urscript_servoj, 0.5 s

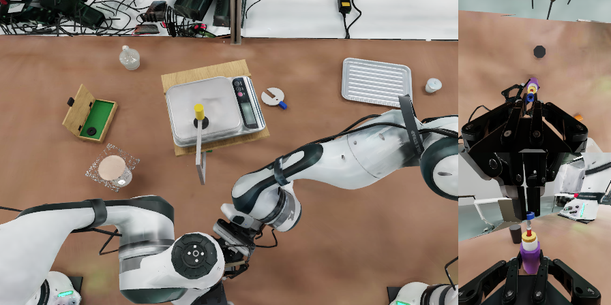R joints 17 51 48 -122 59 144 -146, 66 60 48, -75 53 -40, 58 81 -1, 41. L joints -29 -3 -54 -141 -3 140 95, 66 60 154, 0 0 -100, -9 100 0, 19. Camera 3 0 1023, 42 2 -91, 3 -100 -1
servoj([0.2898, 0.8824, 0.8407, -2.1350, 1.0354, 2.5116, -2.5403]) # right
rq_move(137) # right
servoj([-0.5067, -0.0455, -0.9344, -2.4682, -0.0456, 2.4408, 1.6582]) # left
rq_move(199) # left

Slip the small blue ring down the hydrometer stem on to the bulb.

rq_move(255) # right
servoj([-0.5050, -0.0141, -0.9347, -2.4764, -0.0072, 2.4681, 1.6299]) # left
rq_move(255) # left
